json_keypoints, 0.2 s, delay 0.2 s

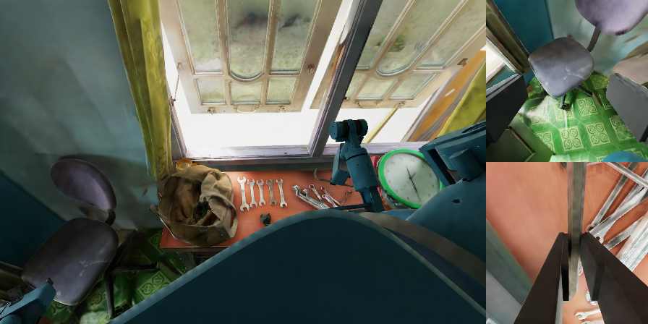R 316 -656 73, -1 -1 -100, -62 79 0, 11. L 531 429 68, 73 3 -68, 3 -100 -2, 72. Base. Head -33 50. Camera 53 -34 874, 54 -34 -77, -54 -84 0
{"right": {"points": [316.9, -654.8, 193.5, 325.6, -667.9, 73.5, 306.5, -643.7, 73.4]}, "left": {"points": [443.3, 425.3, 149.4, 532.3, 383.4, 66.6, 529.7, 475.4, 68.5]}, "base": [0.0, 0.0, 0.000], "head": [-0.574, 0.871]}

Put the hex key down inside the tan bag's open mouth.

{"right": {"points": [347.8, -564.4, 242.0, 354.4, -570.6, 121.9, 338.8, -558.2, 122.1]}, "left": {"points": [443.3, 425.3, 149.3, 532.3, 383.4, 66.5, 529.7, 475.4, 68.4]}, "base": [-0.2, 0.0, 0.000]}
